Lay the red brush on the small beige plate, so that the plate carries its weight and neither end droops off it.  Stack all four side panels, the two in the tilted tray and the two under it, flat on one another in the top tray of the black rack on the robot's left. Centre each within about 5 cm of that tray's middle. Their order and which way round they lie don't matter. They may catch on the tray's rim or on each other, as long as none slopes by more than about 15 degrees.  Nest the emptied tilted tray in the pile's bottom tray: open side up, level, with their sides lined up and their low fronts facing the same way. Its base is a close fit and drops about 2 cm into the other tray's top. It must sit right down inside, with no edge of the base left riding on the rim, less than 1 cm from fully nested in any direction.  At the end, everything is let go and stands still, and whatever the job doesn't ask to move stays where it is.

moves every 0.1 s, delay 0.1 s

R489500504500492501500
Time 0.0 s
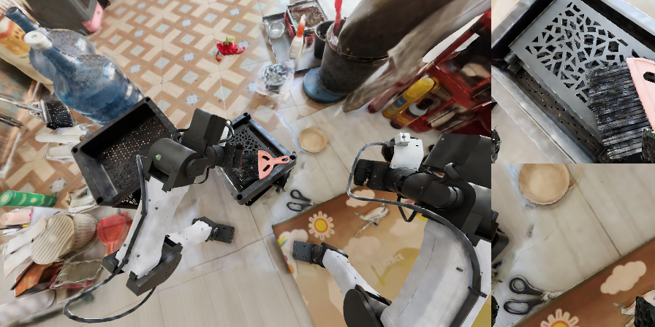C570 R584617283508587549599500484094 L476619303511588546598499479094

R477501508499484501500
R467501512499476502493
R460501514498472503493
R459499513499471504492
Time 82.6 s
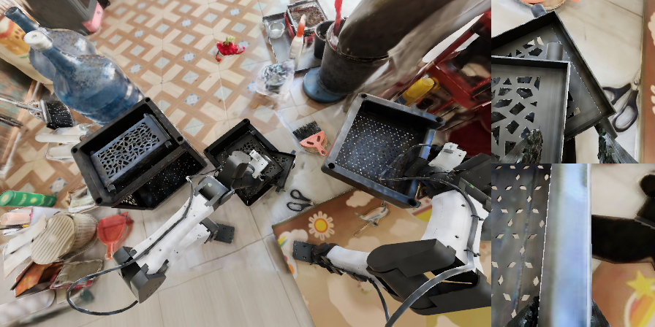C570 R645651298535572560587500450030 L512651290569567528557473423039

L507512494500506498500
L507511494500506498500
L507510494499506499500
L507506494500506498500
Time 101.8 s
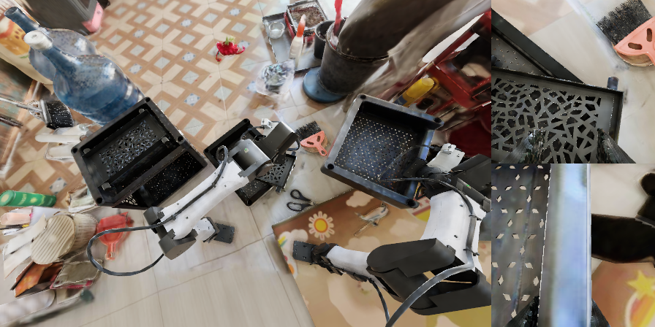C570 R645652298535572560587500450030 L518635311522582553597487479037

L532510477496510493500
L532516479496509494500
L533523479495509495500
L537527477495511495500
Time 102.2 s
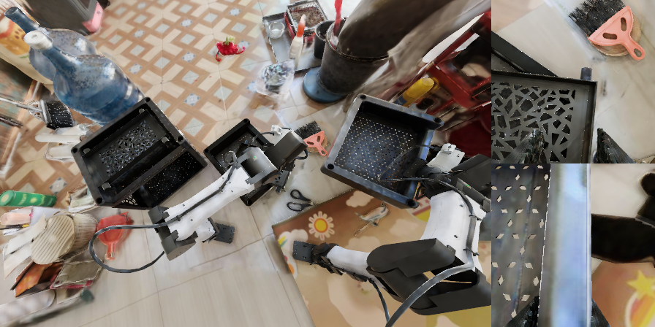C570 R645652298535572560587500450030 L527639306531580550594482470037

L533534479495510496500
L525536484496507496500
L518534488496505496500
L515523491497504496500
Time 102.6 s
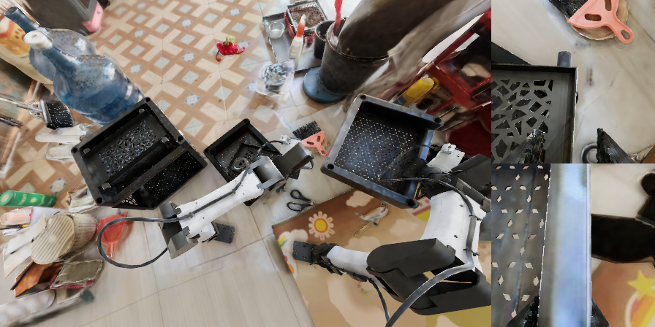C570 R645652298535572560587500450030 L533648302535581547592480465037

L513518492497504496500
L511516492497503497500
L509518491497503498500
L507518490497503499500
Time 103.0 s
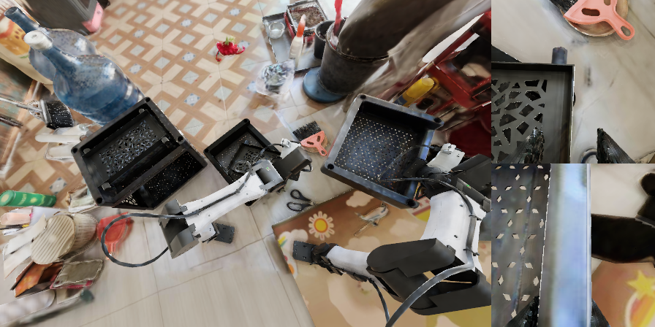C570 R645652298535572560587500450030 L535653302537580547591479464037

L507517490497503499500
L507516491497503499500
L506516491496503499500
L506516491496503500500
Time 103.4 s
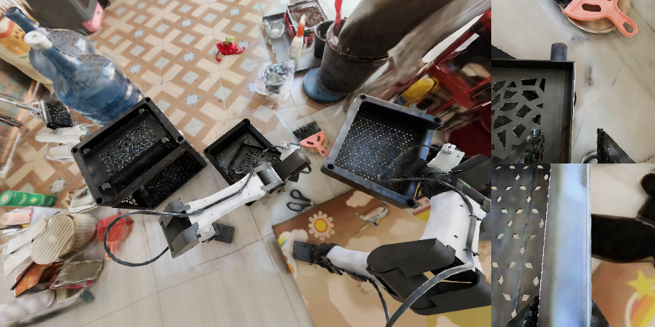C570 R645652298535572560587500450030 L535656302538580547591478464037

L505515491496503500500
L505512491496503500500
L504510490496503500500
L504508490496503500500
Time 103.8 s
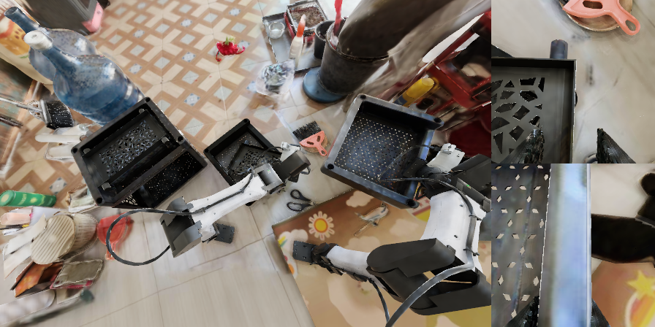C570 R645652298535572560587500450030 L536658302538580547591478464037

L504508490496503500500
L503509490496503500500
L503509490496503500500
L503509490496503500500
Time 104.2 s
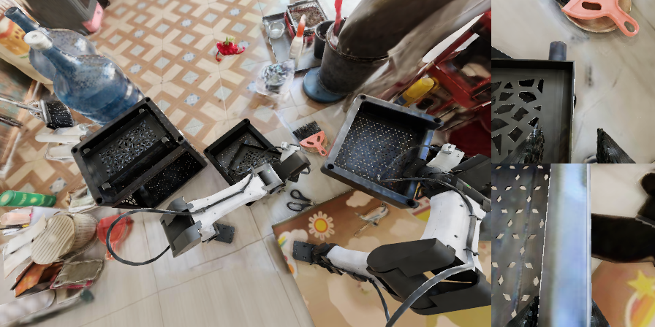C570 R645652298535572560587500450030 L536658302539579547590478464037

L503507490496503500500
L503507490496503500500
L503507490496503500500
L503507490496503500500
L503507490496503500500
L503507490496503500500
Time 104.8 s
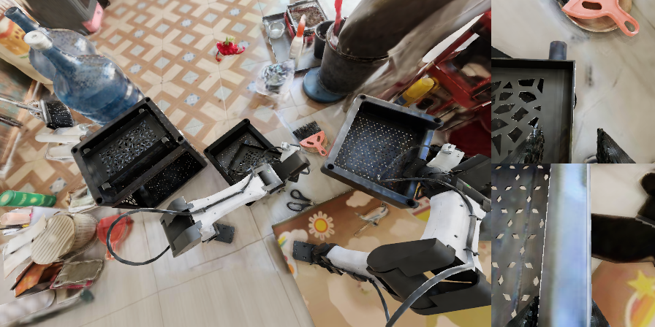C570 R645652298535572560587500450030 L536659302539579547590477463037

L503506491496502501500
L502505493497502501500
L501504495
L499503497
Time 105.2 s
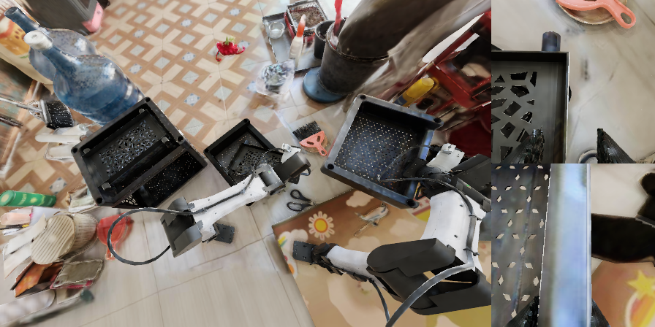C570 R645652298535572560587500450030 L537660300540580544589476462037

L499502497
L499502498
L499502498
L499502498
L499502498
L499502498
L499502498
L499501498
L499501498
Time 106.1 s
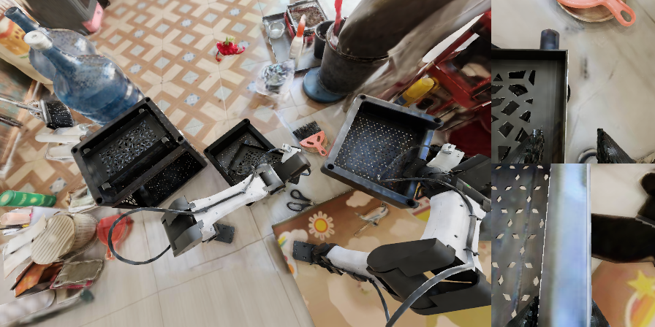C570 R645652298535572560587500450030 L537660300540581544589476462037

L498500498
L498500499
hold
hold
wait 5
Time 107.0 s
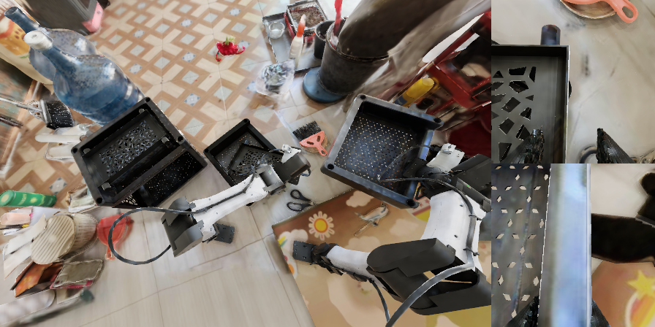C570 R645652298535572560587500450030 L537661300539581543590477462037

L500498501
L501498501
L502506501501500498500
L503514502502500498500
L504521502503500497500
L505524503503500497500
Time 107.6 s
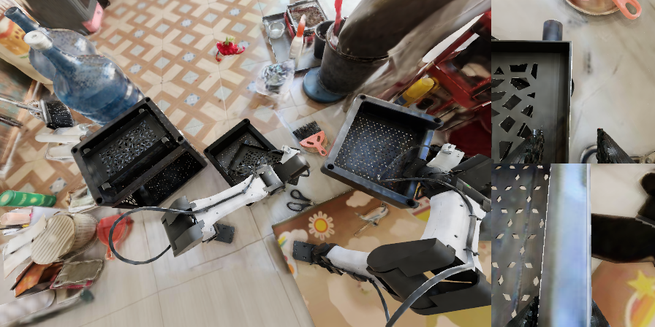C570 R645652298535572560587500450030 L536663299539582542590477462037

L507521504503500496500
L508517506504500496500
L507510506504500496500
L507504505504500496500
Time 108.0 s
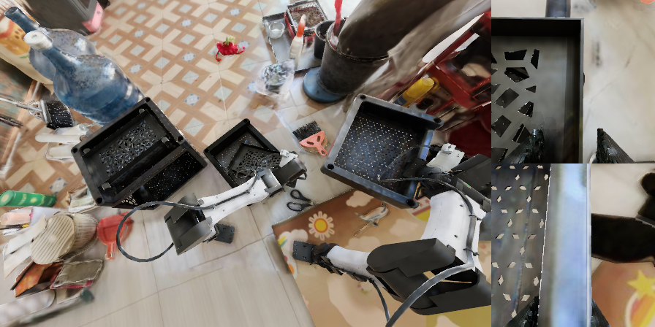C570 R645652298535572560587500450030 L536671299538582542590478462037

L506500505504500496463
L504501504503500497463
L503502503503500498485
L503502503502500498494
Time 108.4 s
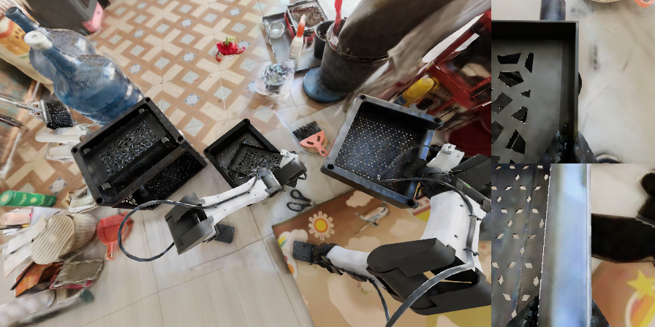C570 R645652298535572560587500450030 L537671299540581543589477462007

L503502503502500498494
L503502503502500498494
L502479503507500502494
L502455503511499507494
L501432504515499510494
L497417508518498512494
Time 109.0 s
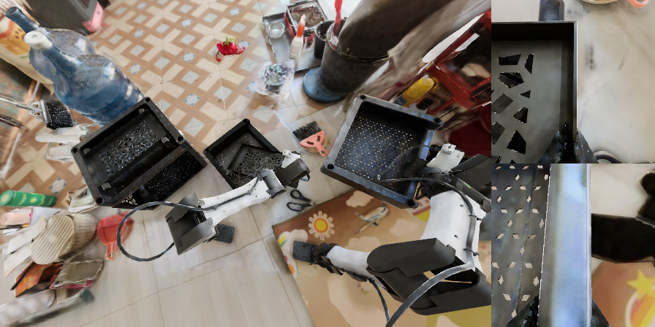C570 R645652298535572560587500450030 L539666298538581545589480460007

L486418510516496513494
L477423509513495514494
L473426509509494514494
L472430509506494513494
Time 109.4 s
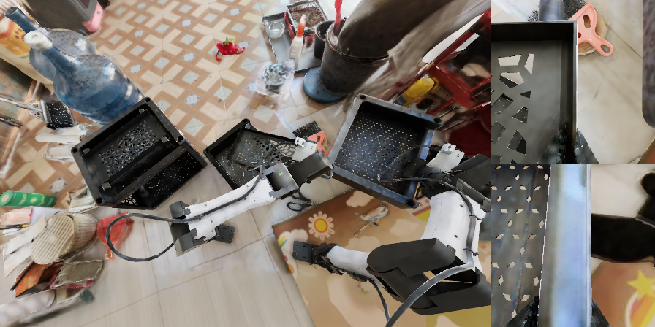C570 R645652298535572560587500450030 L542638300536575556591486460007

L473434508503494513494
L472438507501493513494
L465441509504491508494
L457445511507489503494
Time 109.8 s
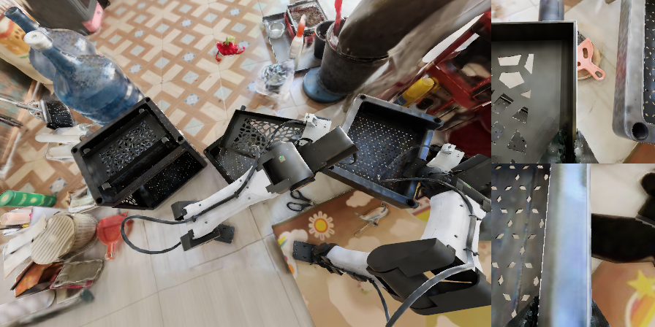C570 R645652298535572560587500450030 L542609303534572561592488463007

L440456518508486502494
L433458529510482500494
L433472532508482502494
L434474527507484502494
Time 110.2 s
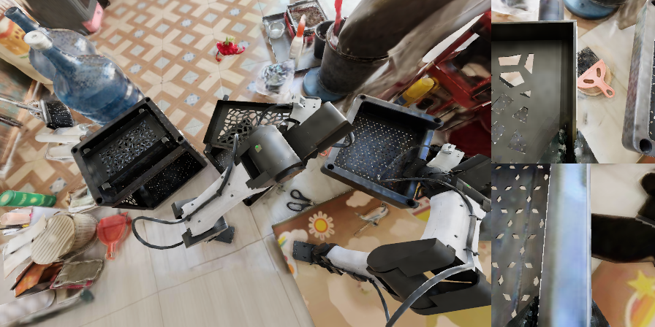C570 R645652298535572560587500450030 L528600311525570567596489476007

L437472521507486501494
L448475513506489501494
L450480512505490503494
L449483514505490504494
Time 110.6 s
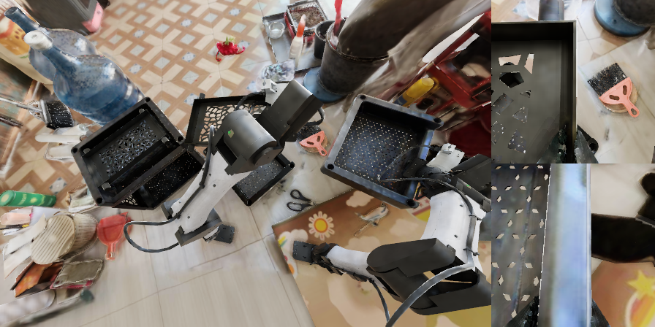C570 R645652298535572560587500450030 L517597317518569570598488487007

L444483517505489504494
L450482512505491504494
L452483510504492504494
L452485511504492505494
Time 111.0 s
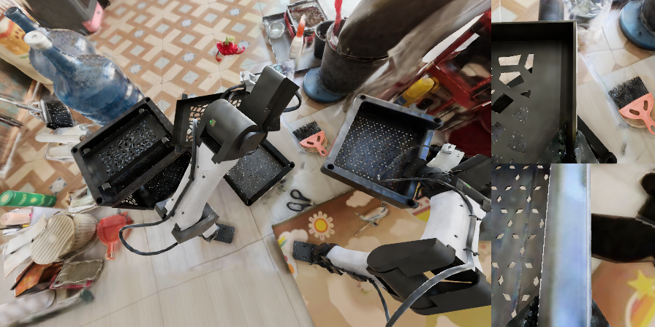C570 R645652298535572560587500450030 L505597323509569572599490498007

L446485514504491505494
L454484510504493504494
L455484507503494504494
L455484505503494504494
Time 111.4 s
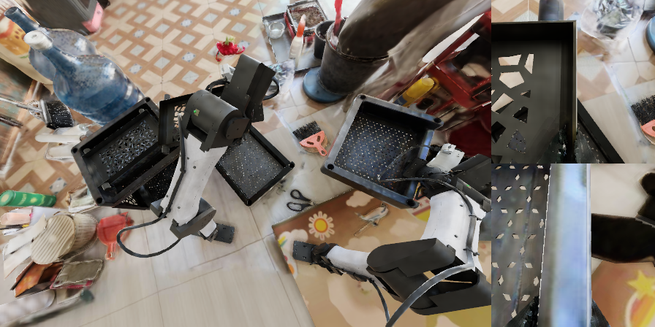C570 R645652298535572560587500450030 L493597330499569572599492508007

L449484507503492504494
L457484505504494503494
L457484502503494503494
L456484501503494503494
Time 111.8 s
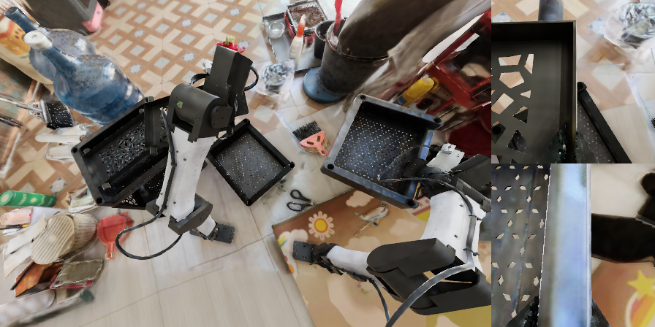C570 R645652298535572560587500450030 L481597334491570571598494518007

L449484503503492504494
L457484500504494504494
L458484498503494504494
L457485496503494504494
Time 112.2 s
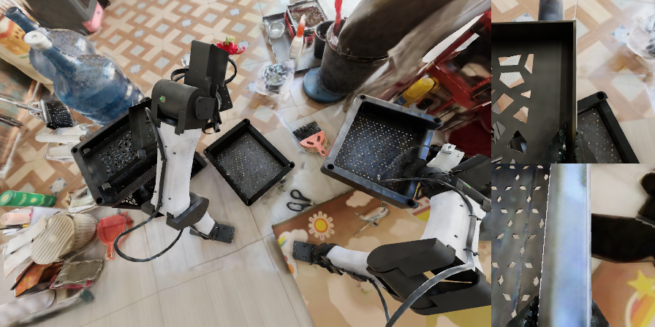C570 R645652298535572560587500450030 L468597338483570569596495528007

L449486497503492504494
L457485495503493504494
L458486493502494504494
L458486493502494504494
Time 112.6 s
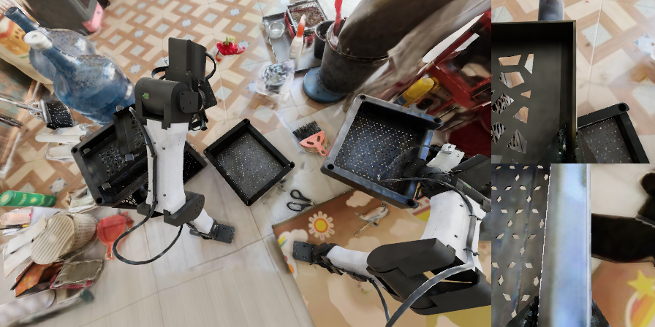C570 R645652298535572560587500450030 L456597339476571566593497537007

L451486493502492504494
L458486492502494504494
L460487492502494504494
L460488493502494504494
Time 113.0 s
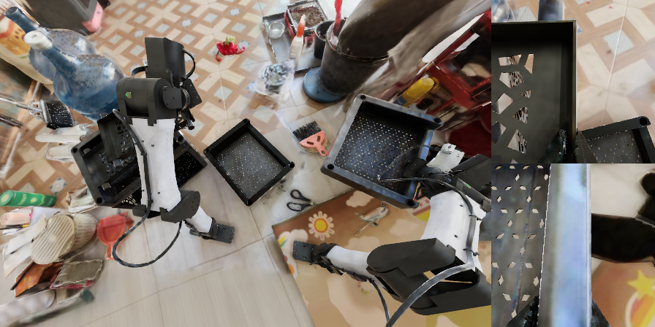C570 R645652298535572560587500450030 L444597340470571563589497546007

L452488493502492505494
L461488494502494505494
L462489496503494505494
L460489499503494505494
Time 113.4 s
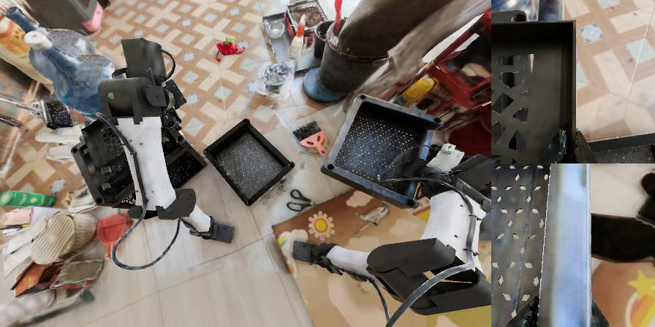C570 R645652298535572560587500450030 L431598338463572559584499554007

L453490500503492505494
L460490502504494505494
L463493505503495505494
L465495506503496505494
